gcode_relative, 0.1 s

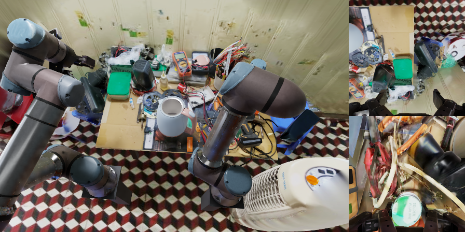R 525 -459 27, -1 -14 -99, 100 3 -1, 54. L 370 355 432, 47 -2 -88, 3 100 -1, 87. Camera -194 -46 1069, 49 2 -87, 6 -100 2

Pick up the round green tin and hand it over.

T1 G91 G1 X0.2 Y0.1 Z5.6 A0.0 B0.0 C0.0 S14.0
